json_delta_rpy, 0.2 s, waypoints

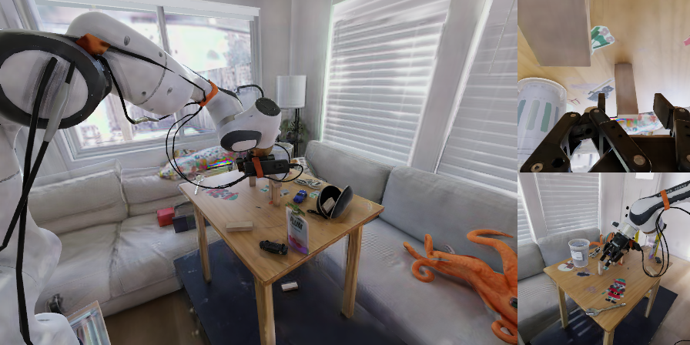R 665 131 70, 32 53 -79, -86 51 0, 58. Camera 124 -454 402, 64 66 -39, 71 -71 -2

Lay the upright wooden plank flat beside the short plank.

{"arm": {"position": {"x": 7.5, "y": 8.8, "z": -9.7}, "rotation": {"roll": 0.1, "pitch": 0.3, "yaw": -0.3}, "grip": 0.65}}
